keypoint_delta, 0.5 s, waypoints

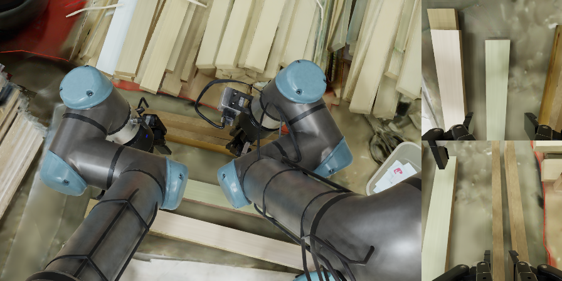R 49 1197 524, -33 94 7, 25 2 97, 26. L -98 1161 447, 33 94 -8, 23 0 97, 69. Camera 1263, 0 92 40, 100 0 0

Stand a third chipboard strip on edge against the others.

R571419571459432390470498399 L560512486455512506458511515
